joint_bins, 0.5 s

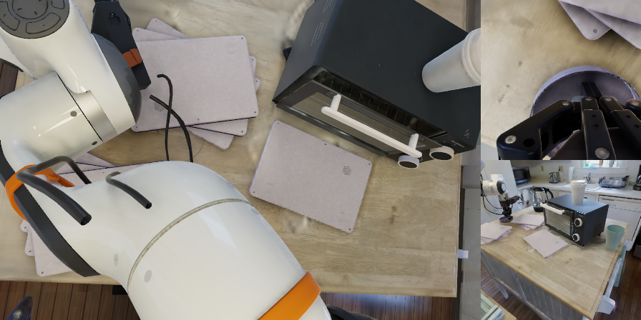R joints 17 47 11 -88 -11 134 -80, 632 307 15, 0 0 -100, -92 -38 0, 2. Camera 454 202 735, 7 -26 -96, -3 -97 26

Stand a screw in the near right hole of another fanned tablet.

127 117 129 123 128 123 128 0
